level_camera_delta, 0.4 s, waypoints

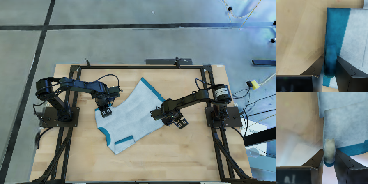R 258 1027 317, 39 90 20, -49 2 87, 12. L -220 1032 362, -11 99 -5, 47 1 -88, 12. Camera 1049, 1 91 41, 100 -1 0

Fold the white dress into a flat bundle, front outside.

R497500525500490500488 L494500486500491499488
